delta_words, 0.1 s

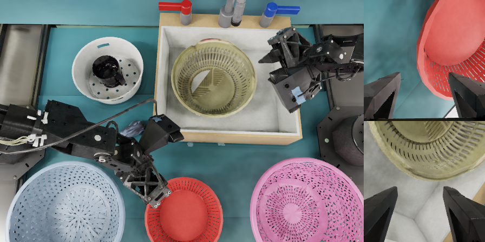R 207 528 280, -42 85 31, -54 -51 67, 44. L -65 587 12, 29 91 -30, 64 -41 -65, 47. Camera 677, 0 96 28, 100 0 0

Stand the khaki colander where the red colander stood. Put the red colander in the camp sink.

R left 4 down 13 near 21 ccw 6 tipright 3 open 1 L right 0 close 1
